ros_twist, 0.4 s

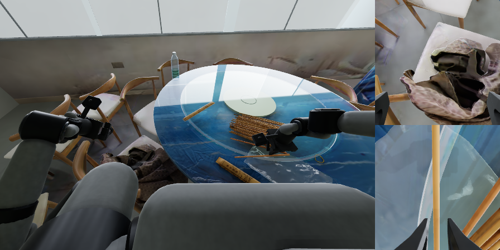R 358 -300 77, 0 1 -100, 100 6 0, 17. L 419 420 163, 65 4 -76, -18 -96 -21, 89. Base. Camera 61 60 549, 70 0 -72, 0 -100 0

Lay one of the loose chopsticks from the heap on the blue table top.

right_twist: {linear: {x: -0.005, y: -0.006, z: -0.013}, angular: {x: -0.01, y: -0.01, z: -0.01}}
right_gripper: {position: 0.018}
left_twist: {linear: {x: 0.000, y: 0.000, z: 0.000}, angular: {x: 0.00, y: 0.00, z: 0.00}}
left_gripper: {position: 0.089}
cmd_vel: {linear: {x: 0.000, y: 0.000}, angular: {z: 0.000}}
